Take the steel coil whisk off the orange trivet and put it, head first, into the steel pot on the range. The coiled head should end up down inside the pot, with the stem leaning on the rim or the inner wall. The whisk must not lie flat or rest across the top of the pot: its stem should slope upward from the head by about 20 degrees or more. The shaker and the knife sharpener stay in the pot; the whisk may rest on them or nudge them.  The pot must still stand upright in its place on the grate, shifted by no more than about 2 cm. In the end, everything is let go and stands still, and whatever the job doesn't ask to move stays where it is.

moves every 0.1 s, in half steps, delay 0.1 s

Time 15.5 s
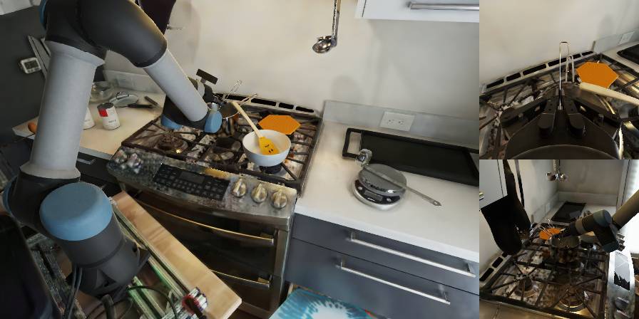C537 R481619516555555563570512429004

R503518503502500499496
R503516501
R503516501
R504516501
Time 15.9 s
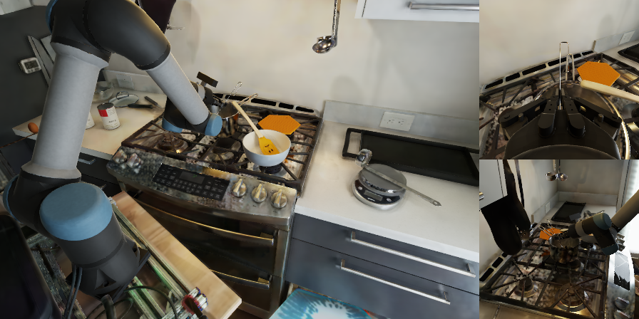C537 R482621516555554564570512429004

R504516501499502498496
R504514501
R503512501
R503512501502500499496
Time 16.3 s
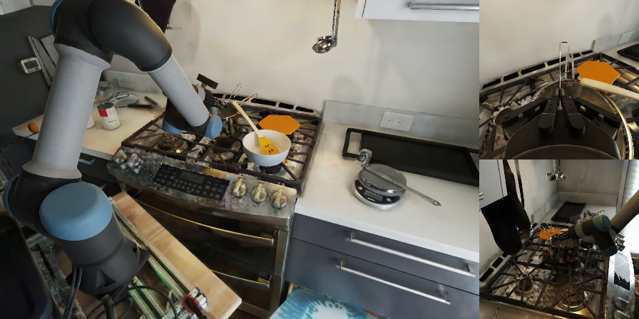C537 R482623516556554563569512429004

R503510501
R503512501
R502512499
R503512501
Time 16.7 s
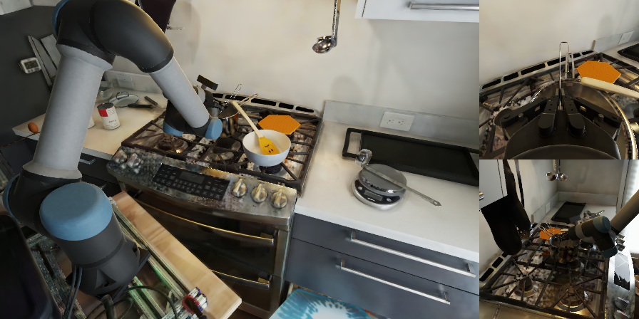C537 R482624517556553564569512429004

R503510501
R503512501
R502512499
R502512499
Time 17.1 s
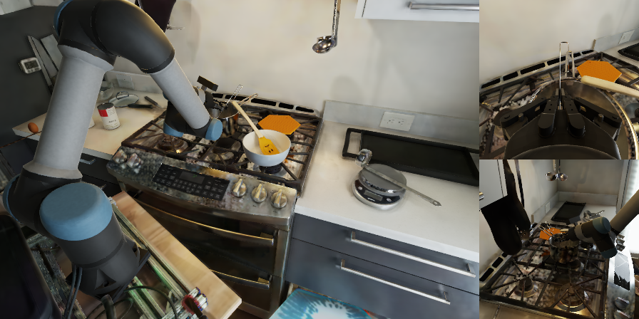C537 R482625517556553564569512429004

R503512501
R503512501502500499496
R503510501
R502506499
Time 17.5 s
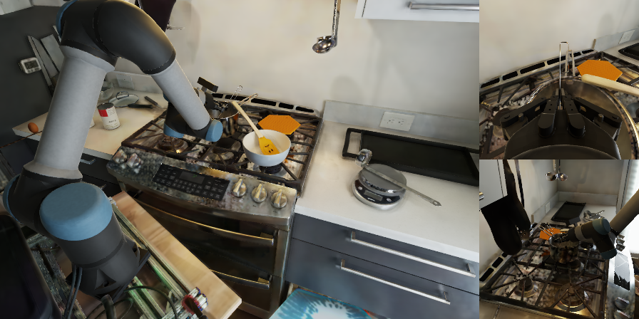C537 R482626517556552564569513429004

R504506499
R504506499
R502506499
hold
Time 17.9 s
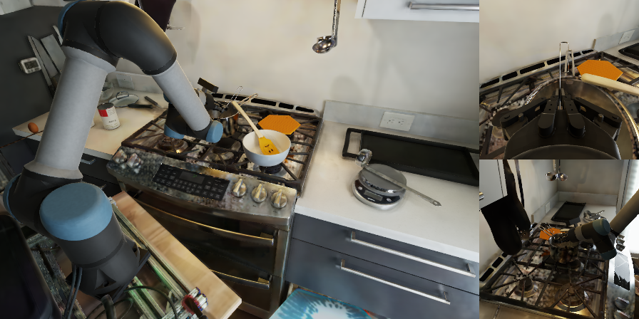C537 R483626517556552564569512429004

hold
hold
hold
R500500500500500500514
R500500500500500500512
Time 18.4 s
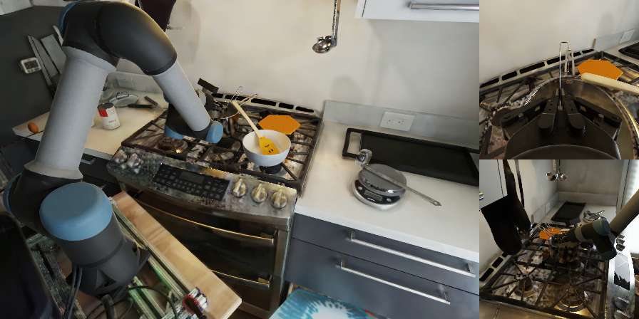C537 R483627517556552564569512429004

R500500500500500500512
hold
hold
hold
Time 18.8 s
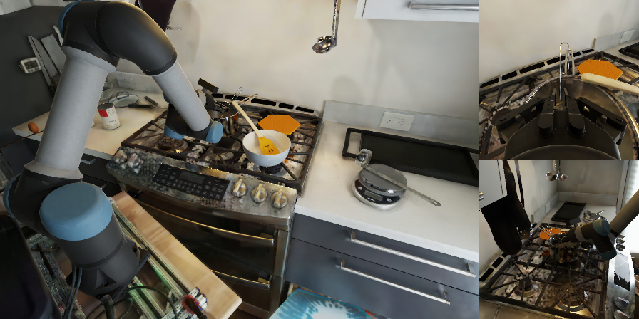C537 R483627517556552564569512429016

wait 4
R494490494
R486482490
R480474486
R480476486
R480474486496502501506
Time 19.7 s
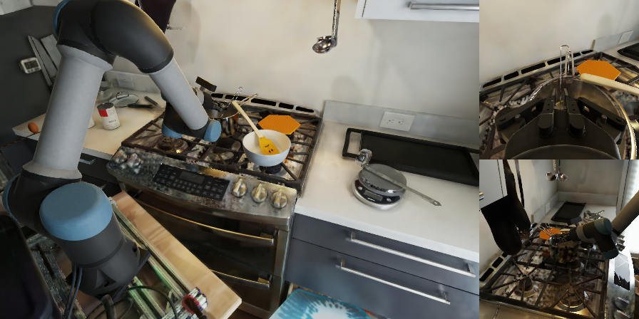C537 R481624515556552564569512429016

R480472486494502502506
R480470486493502505506
R480470486493502505500
R480470486489504506513
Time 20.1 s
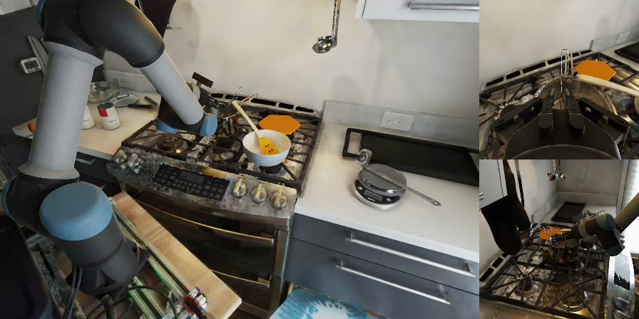C537 R477619512556556561568511428022

R481470488485506505513
R480470486484508508511
R483470489486506507500
R483466489484506508515
